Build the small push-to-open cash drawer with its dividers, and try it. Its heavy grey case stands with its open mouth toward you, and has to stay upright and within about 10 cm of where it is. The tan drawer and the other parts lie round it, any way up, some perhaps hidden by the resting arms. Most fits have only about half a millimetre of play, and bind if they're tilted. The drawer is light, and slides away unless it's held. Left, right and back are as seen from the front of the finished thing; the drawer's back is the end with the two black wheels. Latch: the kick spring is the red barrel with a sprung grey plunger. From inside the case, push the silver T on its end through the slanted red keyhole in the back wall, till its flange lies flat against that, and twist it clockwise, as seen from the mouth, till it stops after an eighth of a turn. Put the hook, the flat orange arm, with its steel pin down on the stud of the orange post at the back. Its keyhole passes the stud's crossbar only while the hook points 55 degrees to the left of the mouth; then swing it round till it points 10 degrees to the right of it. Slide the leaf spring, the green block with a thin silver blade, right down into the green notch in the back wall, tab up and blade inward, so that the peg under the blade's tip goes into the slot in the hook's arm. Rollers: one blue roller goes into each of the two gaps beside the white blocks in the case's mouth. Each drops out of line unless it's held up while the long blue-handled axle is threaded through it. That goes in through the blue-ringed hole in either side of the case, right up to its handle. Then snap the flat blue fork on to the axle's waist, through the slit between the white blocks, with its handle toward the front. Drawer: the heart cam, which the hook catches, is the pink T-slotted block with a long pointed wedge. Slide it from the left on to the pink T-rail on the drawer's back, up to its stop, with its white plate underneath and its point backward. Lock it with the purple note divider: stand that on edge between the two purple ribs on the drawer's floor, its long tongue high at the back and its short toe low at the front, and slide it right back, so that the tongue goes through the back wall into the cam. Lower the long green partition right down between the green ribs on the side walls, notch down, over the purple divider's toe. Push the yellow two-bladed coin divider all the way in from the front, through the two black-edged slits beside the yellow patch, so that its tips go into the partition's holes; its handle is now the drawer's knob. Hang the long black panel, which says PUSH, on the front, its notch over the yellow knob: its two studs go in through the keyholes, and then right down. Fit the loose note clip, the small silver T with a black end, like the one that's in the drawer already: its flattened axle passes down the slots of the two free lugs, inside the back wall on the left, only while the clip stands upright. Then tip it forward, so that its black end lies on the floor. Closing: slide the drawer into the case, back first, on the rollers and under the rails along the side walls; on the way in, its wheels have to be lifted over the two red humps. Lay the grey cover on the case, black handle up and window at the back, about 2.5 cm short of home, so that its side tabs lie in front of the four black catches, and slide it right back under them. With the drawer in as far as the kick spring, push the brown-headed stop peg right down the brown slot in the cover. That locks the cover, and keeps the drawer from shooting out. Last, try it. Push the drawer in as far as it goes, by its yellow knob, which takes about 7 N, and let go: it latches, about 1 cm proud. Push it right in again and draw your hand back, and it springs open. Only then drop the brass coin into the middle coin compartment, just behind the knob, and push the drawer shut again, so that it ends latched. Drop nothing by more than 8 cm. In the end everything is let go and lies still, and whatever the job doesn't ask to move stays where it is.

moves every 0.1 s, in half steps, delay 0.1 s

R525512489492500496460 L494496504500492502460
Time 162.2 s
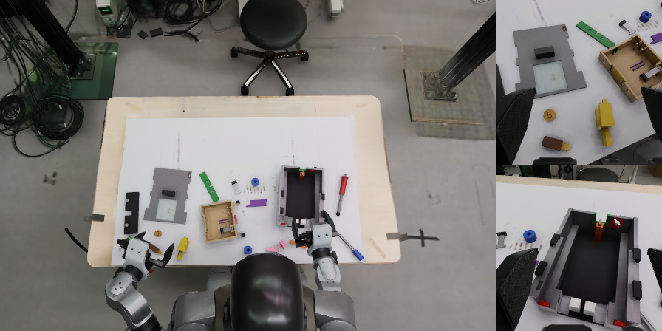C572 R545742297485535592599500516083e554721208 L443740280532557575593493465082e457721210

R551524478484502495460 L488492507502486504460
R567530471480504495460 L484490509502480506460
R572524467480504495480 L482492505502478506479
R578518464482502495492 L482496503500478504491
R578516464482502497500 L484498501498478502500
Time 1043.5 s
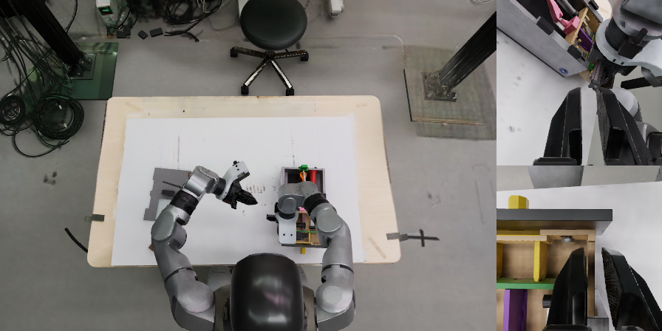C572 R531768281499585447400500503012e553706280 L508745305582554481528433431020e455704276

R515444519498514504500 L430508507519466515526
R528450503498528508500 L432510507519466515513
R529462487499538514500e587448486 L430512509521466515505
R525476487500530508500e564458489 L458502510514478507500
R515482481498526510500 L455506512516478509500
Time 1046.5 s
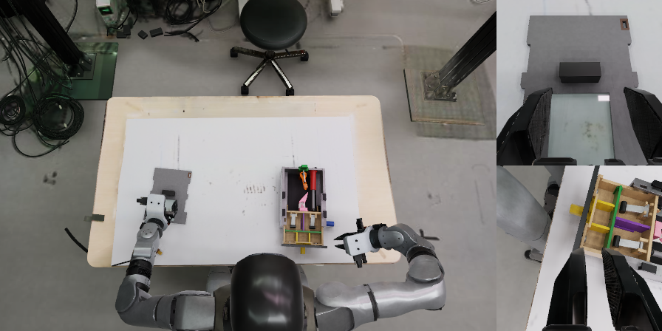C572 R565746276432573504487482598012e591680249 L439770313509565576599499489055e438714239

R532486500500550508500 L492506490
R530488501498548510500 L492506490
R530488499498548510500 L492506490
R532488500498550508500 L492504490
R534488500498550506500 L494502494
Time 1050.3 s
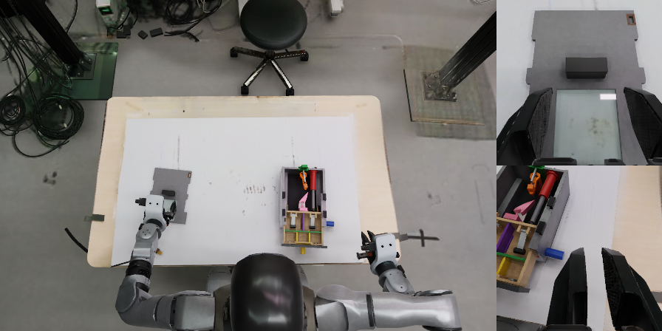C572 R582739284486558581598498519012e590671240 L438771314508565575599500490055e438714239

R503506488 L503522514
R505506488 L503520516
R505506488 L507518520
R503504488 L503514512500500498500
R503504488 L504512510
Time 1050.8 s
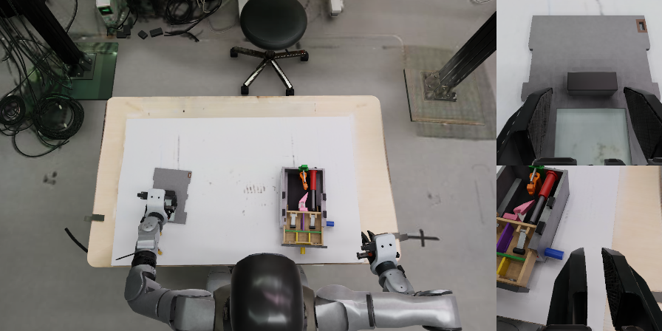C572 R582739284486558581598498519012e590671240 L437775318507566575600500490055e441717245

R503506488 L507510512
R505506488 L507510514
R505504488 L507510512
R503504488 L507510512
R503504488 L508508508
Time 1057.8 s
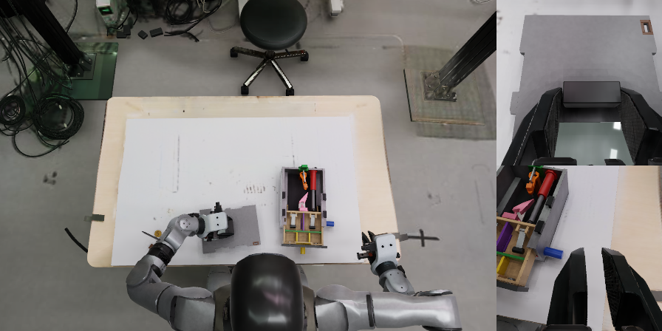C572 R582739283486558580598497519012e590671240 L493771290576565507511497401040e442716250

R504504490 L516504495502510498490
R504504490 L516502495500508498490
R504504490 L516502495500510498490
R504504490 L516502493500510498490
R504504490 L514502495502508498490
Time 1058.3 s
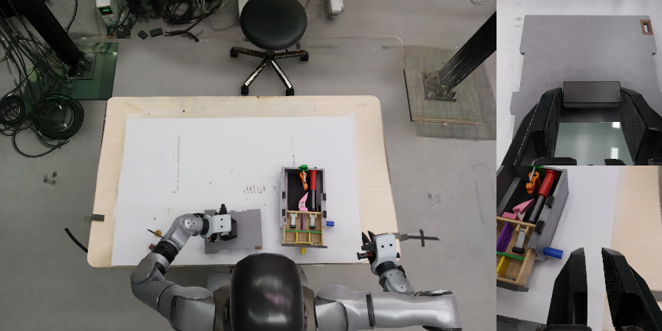C572 R582739283486558580598497519012e590671240 L496772288576565501504497400040e443718251

R504504490 L512498497
R504504490 L508496500
R504504490 L508494502
R504504490 L508494502
R504504490 L506494502
R504504490 L508494502
R504504490 L508494502
R504504490 L506494502
R504504490 L508494502
R504504490 L508494502
R504504490 L508494502
R504504490 L508494502
R504504490 L508494502
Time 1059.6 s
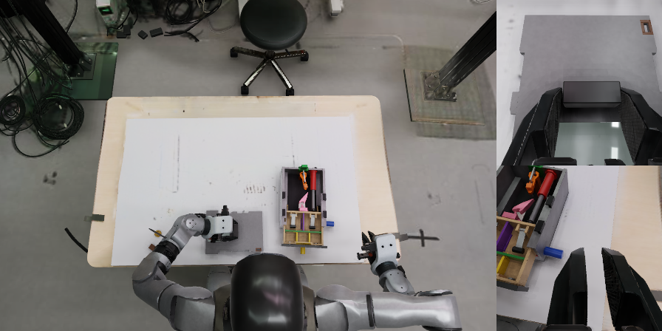C572 R582739283486558580598497519012e590671240 L497773288576566499501497400040e444718252

R502504492 L506494502
R502502494 L506494502
R502502494 L506496502
R502502494 L506496502
R502502494 L506496502
R502502494 L504496502
R502502494 L504496502
R502502494 L504496502
R502502494 L504496502
R502502494 L504496502
R502502494 L504496502
R502502494 L502496502
R502502494 L502498502
R502502494 L502498502
R502502494
R502502494
R502502494
R502502494
R502502494
R502502494
R502502494 L500506502
R502502494 L498512502
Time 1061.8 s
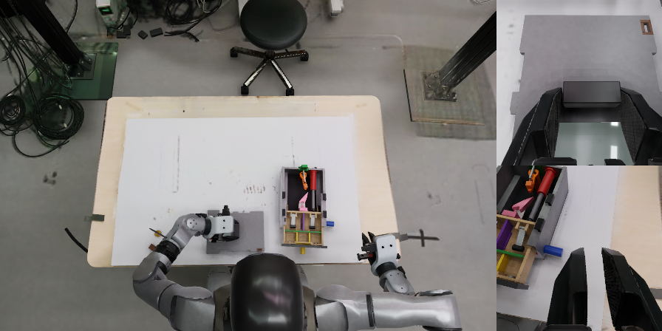C572 R582739283486559580598497519012e590671240 L497773288576565499501498400040e444718252

R502502494 L498512502
R502502494 L496514500
R502502494 L498514498
R502502494 L496514498
R502502494 L496514496
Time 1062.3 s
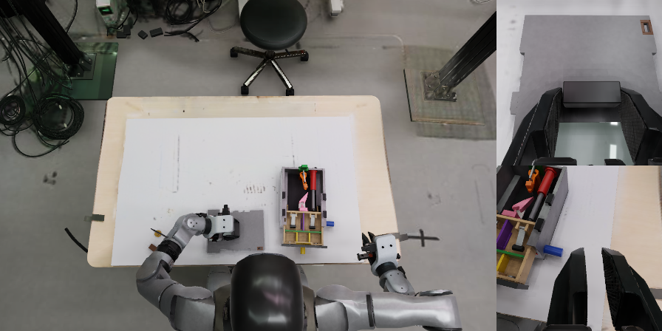C572 R582739283486559580598497519012e590671240 L497775289577564500502498400040e446720253

R502502494 L496516496502502502490
R502502494 L498516496
R502502494 L498512496
R502502494 L498508496
R502502494 L498504496
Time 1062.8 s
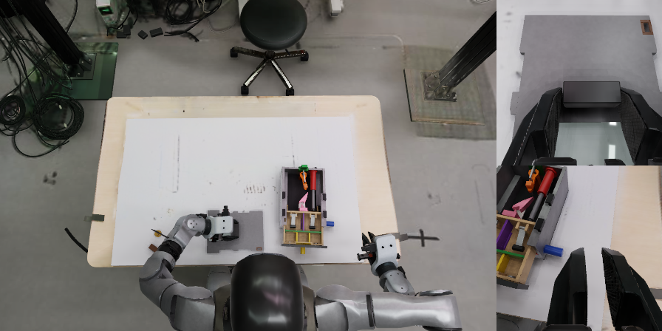C572 R582739283486559580598497519012e590671240 L497777288576564500501499400040e447720253

R502502494 L500504496
R502502494 L500504496
R502502494 L500504496
R502502494 L500502496
R502502494 L500502496
R502502494 L500502496
R504502494
R502502494 L500502496
R502502494 L500502496
R504502494 L498504496
R502502494 L498504496
R502502494 L498504496
R502502494 L500504496
R502502494 L500500498500500500514
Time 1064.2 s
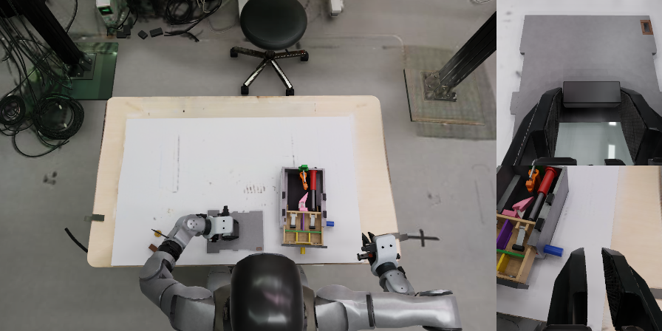C572 R582740283486559580598497519012e590671240 L497777288576564500501499400040e447721253

R502502494 L502498500500500500510
R502502494 L502498500500500500508
R502502494
R502502494
R502502494
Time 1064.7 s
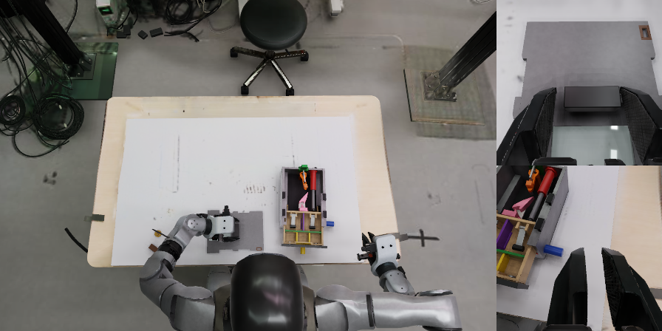C572 R582740283486559580598497519012e590671240 L498777289577564501501500400049e447721253

R502502494
R502502496
R502502494
R502502496
R502502496
R502502496
R502502496
R502502496
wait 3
R470506499496486504540 L488492501
R440510501496472506540 L478482499
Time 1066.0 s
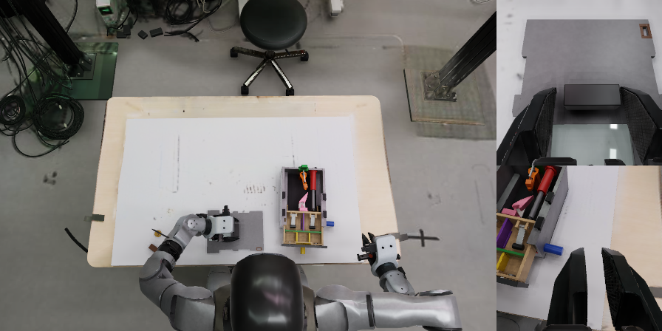C572 R582740282486559579598498519019e590671240 L497777289576564501501499400049e447720253

R438510503496472506530 L480482499
R428510503498468508511 L474474499
R422514506498464508500 L466468500
R432512505498470506500 L466472500
R436514503498470504500 L466466492502490496500
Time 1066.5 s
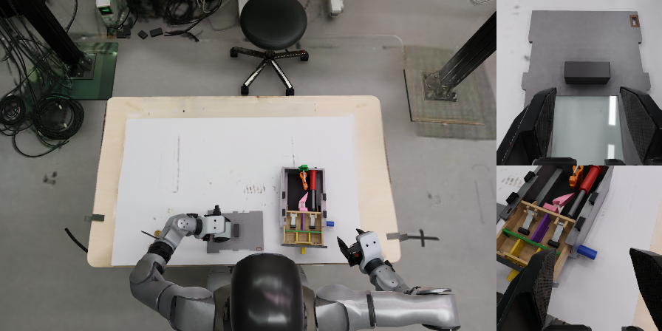C572 R569742283467560573592502540055e591673241 L490772288576565500502499400049e442716250

R434514503498470504500 L451462482502478496500
R430516503500468506500 L443458481504474496500
R428516503500466504500 L449452486506472494500
R424518504500464504500 L443450491508468496500
R436516505500468502500 L449456490506470496500
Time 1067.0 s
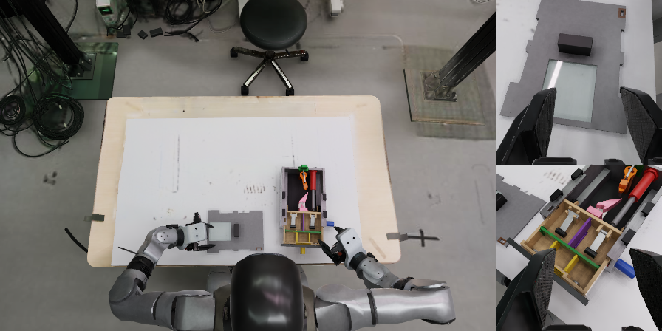C572 R555746283450559563581506559055e591678244 L478766282575565512518498402049e434708241

R430518503500466502500 L452454494506468494500
R424520504502462500500 L446452499508464496500
R438516505502468500500 L456462500506472496500
R440518507504468498500 L458462504508470496500
R432520507504464498500 L452462502508466498500
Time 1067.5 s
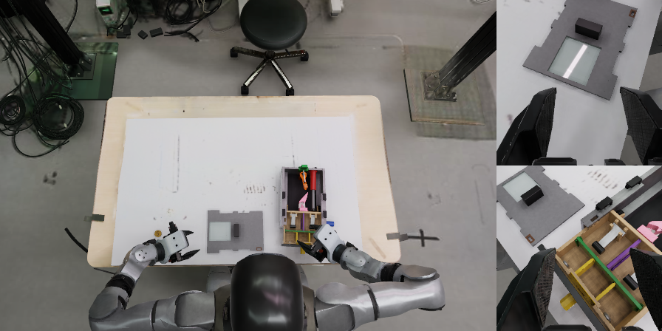C572 R541751283435559548564508577055e591685250 L466758279571564531541498409049e430695233

R438516507504468500500 L456468500506472500500
R440518509504470498500 L458464506508470498500
R434522511506466496500 L454464504508466498500
R440518511506470498500 L458472500504472500500
R445520513506470496500 L462468510508470498500
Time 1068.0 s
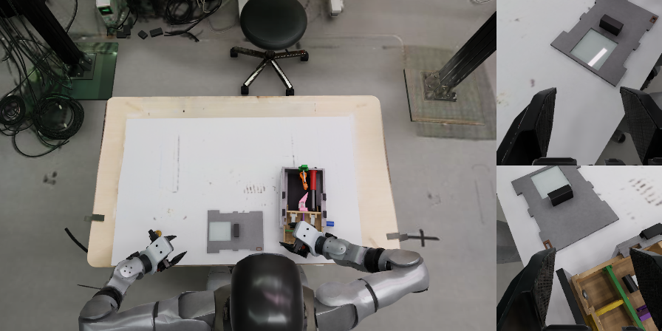C572 R526757283426560530541506591055e587693259 L455751277560563548563499422049e430684232

R435524515506466496500 L458470506506466498500
R439518517508470496500 L462476502504470498500
R441522519508472496500 L464474508506470500500
R437526521508470494500 L460474506506468500500
R435522519508470496500 L464478500504470500500
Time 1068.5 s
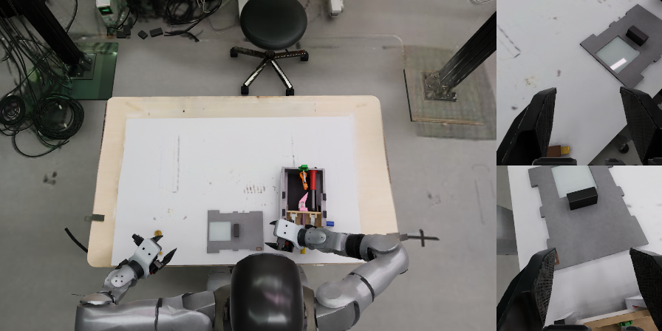C572 R515763284423563515522504597055e580700267 L448746277550562561577500436049e430678236

R447524525510476494500 L466480500504470500500
R451522524508478496500 L470486497502474500500
R451520526508478498500 L472490493500476500500
R461514528508484498500 L474492491498478500500
R463506524508486500500 L479496489496484502500
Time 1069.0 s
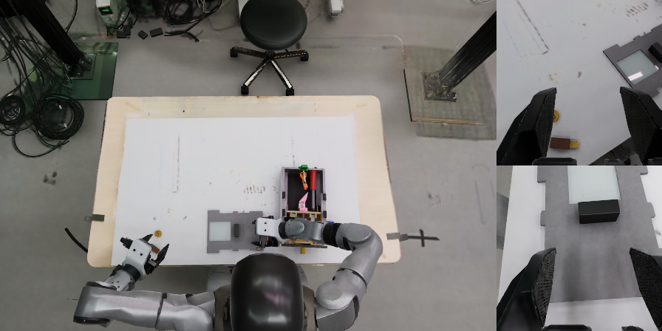C572 R505771285425566501503502600055e570706273 L443742279538559571588500452049e432675242

R475494521508492502500 L476496491496478502500
R481488519506496504500 L476494495498474502500
R485482515506498506500 L476496493496474500500
R485482515506500506500 L480498491496480500500
R481480513504498506500 L482498495496482502500e500492492
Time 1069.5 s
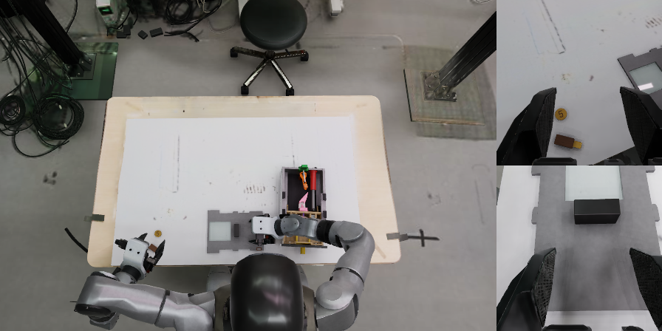C572 R504774286426568499499501600055e566708274 L440739281527558577594500467049e433674246

R483482513504500506500 L486498499498480502500e500490492
R483482513504500506500 L488506493494478502500
R483482515504500506500 L489514482488478501500
R482482511504498504500 L492506490494486500500
R485484513504500504500 L492506490494492500500
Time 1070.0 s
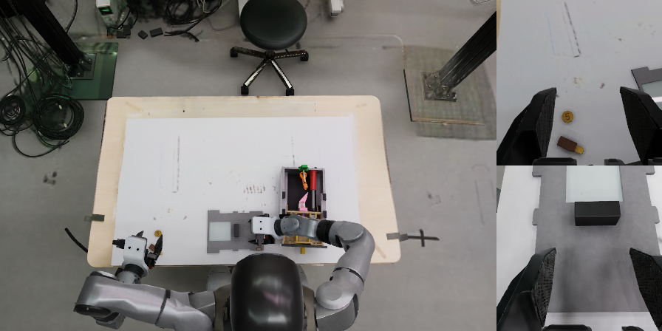C572 R503774286426567499499501600055e566708274 L439738283516557581598499481049e433673246

R485482513504500506500 L491504488
R482482511504498506500 L493504488
R482482511504498506500 L496504490
R485484513504500506500 L494504490
R485484513504500506500 L494504490
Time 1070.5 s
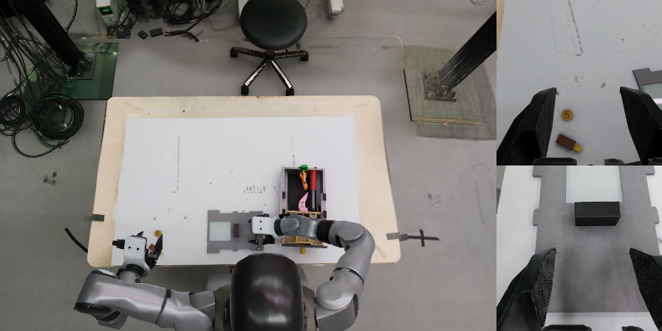C572 R503773286426568499499501600055e566708274 L438738283513558581599499484049e433673247

R485484513504500506500 L494504490
R484484511 L496504490
R484484511 L496504490
R486486509 L496504490
R486488507 L496504490
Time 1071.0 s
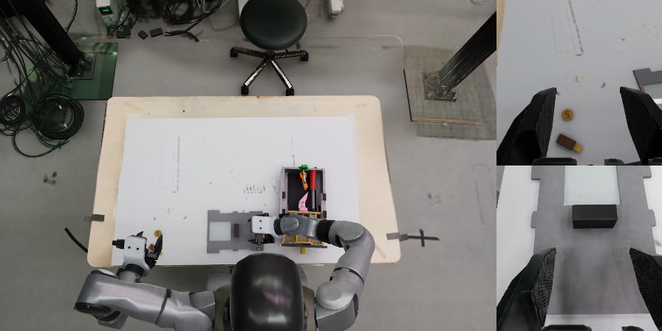C572 R503773287426567499499500600055e566708274 L438738283513558581599499485049e433672247

R488488507 L496504490
R488488507 L496504490
R488488507 L496504492
R488488507 L498504494
R488488507 L500502496
R488490507 L500502496
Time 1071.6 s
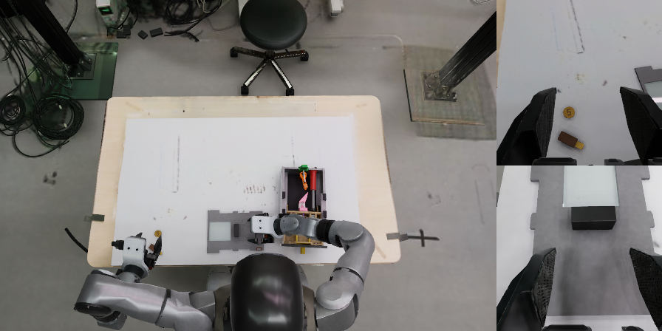C572 R503773287425567499499500600055e566708274 L438738282513558580599499485049e433672247

R492492504 L500502496
R496496502 L500502496
R498498502 L500502496
L500502496
L500502496
R498498502 L500502496
L500502496
hold
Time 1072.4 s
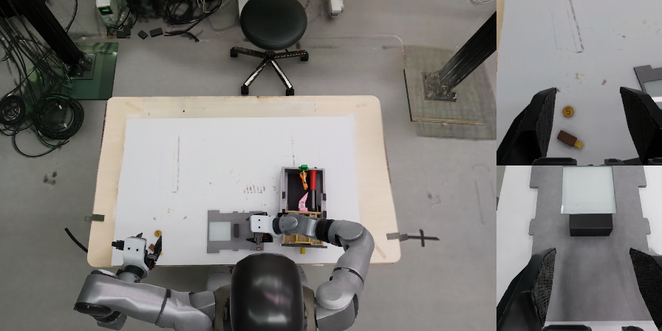C572 R502772288425566500499499600055e565708275 L438738282513559580599499484049e433673246

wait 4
R484508501
R474516501
R480518505
R490522504
R488520501
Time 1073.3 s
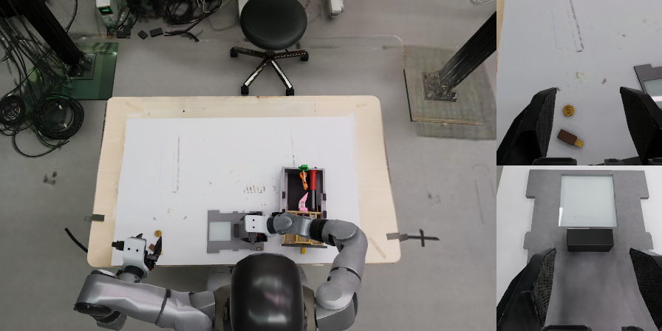C572 R497773288424565500498498600055e562710275 L438739282513559580599499484049e433673246

R484518501
R494516502
R494514500
R494514498
R494512498
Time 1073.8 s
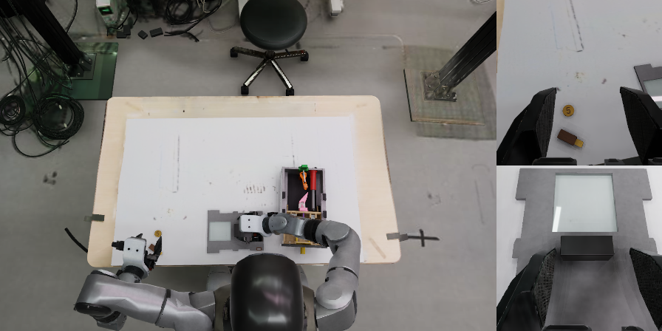C572 R494776289424565500499498600055e559712275 L438739282513559580599499484049e433673246

R494512498
R492512496
R496510496
R500508498
R504506498
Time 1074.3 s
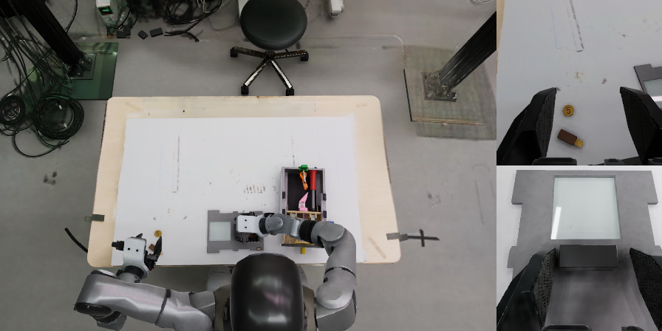C572 R492777289424565501499498600055e556714274 L438739282513559580599499484049e433673246

R504506498
R502504496
R502504496
R502504496
R502504496
R502504494
R502504496
R502504494
R502504494
R502504496
R504506492498498500500
R504508490
R504508492
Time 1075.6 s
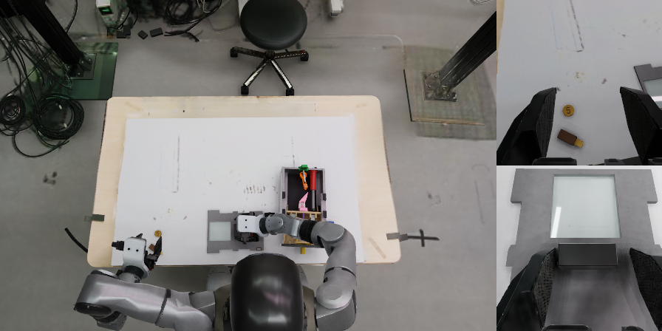C572 R492777289424565500499498600055e556714274 L438739282513559580599499484049e433673246

R504506492
R502506494
R502506492
R504506494
R504506494
R504506494
R504506494
R504506494
R504504496
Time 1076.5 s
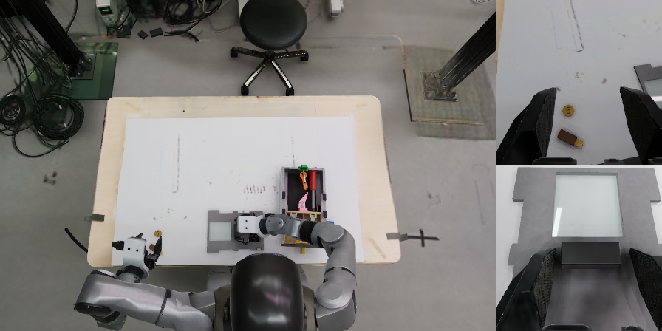C572 R492778288424565500498498600055e556714274 L438739282513559580599499484049e433673246

R502504496
R502504496
R502504496
R502504496
R502504496
R502504496
R502504498
R502504498
R502502498
R502502498
R502504498500500498460
R502504496500500498460
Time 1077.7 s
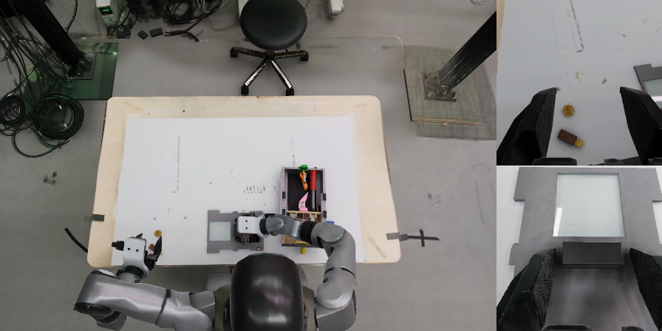C572 R492778288424565499498498600048e556714274 L438739282513559580599499484049e433673246

R502502498500500500460
R502502498500500498461
R504504498500500498461
R504504498500500498460
R504502498
R504502500
R504502498
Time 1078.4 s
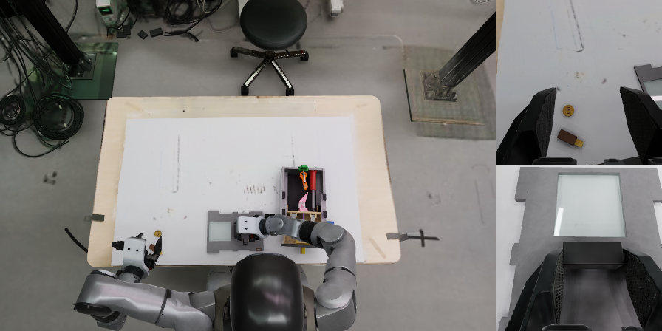C572 R492778287424565499498498600040e556714274 L438739282513559580599499484049e433673246

R504504500
R504504500
R504504500
R504504500
R504504500
R502502500
hold
R502502500
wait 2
R502484502
R500466502
R499444520500510504490
R490426537501518514490
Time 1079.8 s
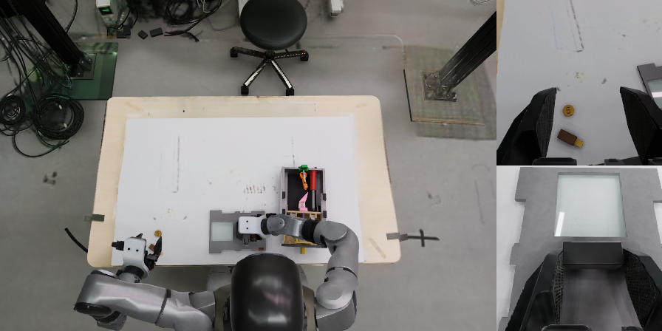C572 R494776288426568500498498600040e558712275 L438739282513559580599499484049e433673246

R481438529501516516490
R486438541503520516490 Le497496488
R488432549503526516490 Le497496486
R492436548503524516490 L500504496
R492436546503526518490 L518532497498512496500
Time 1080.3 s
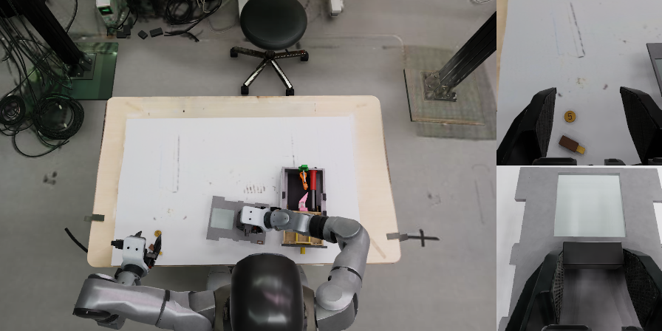C572 R495766296424563512513497599040e563707276 L437738282513557581599500485049e433673244

R496436550503530518490 L539548514504526490500
R498440550503528516490 L541548520504528492500
R500442544501528516490 L543546528502532496500
R504442548503530516490 L549552526500534494500
R506444548503530514490 L545552524498530492500
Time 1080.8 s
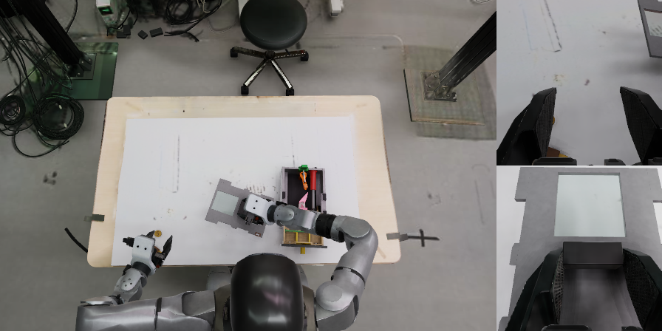C572 R497758304424559528533498594040e567704276 L445748284529555579595492471049e430681235

R506448542503528514490 L543550526494530496500
R512450541503530514490 L547550528492530496500
R514448541503530514490 L549548530492530496500
R518452537503530512490 L549548528490530496500
R522456535501532512490 L550542534490528496500
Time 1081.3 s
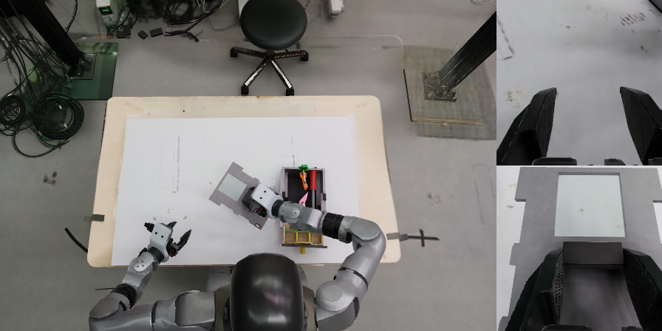C572 R501751311430555545553499585040e571702275 L457759291549554569586484451049e431697232

R524458535502532510490 L550540534490526496500
R524460533500530510490 L550532536488526497500
R527462531500530510490 L554528537488526497500
R527464529500530510490 L552522538488524497500
R531466527502532510490 L558516537488524495500
